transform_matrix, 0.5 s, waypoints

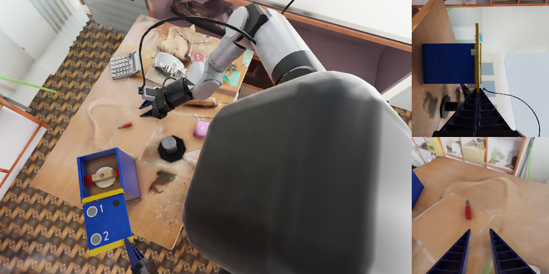R 486 -283 48, 78 41 -47, 46 -89 -1, 33. L 322 147 180, 81 -58 -1, 0 0 100, 4. Camera 131 17 889, 9 -31 -95, -96 -29 0
right matrix: 0.421 0.458 0.783 0.486 0.208 -0.889 0.408 -0.283 0.883 -0.009 -0.469 0.048; gripper: 0.033
left matrix: 0.583 0.004 0.812 0.322 0.812 -0.003 -0.583 0.147 0.001 1.000 -0.005 0.180; gripper: 0.004

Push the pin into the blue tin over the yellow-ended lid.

right matrix: 0.382 0.581 0.719 0.527 0.268 -0.814 0.516 -0.231 0.884 -0.005 -0.467 0.045; gripper: 0.032
left matrix: 0.584 0.006 0.812 0.322 0.812 -0.004 -0.584 0.144 0.000 1.000 -0.007 0.180; gripper: 0.000
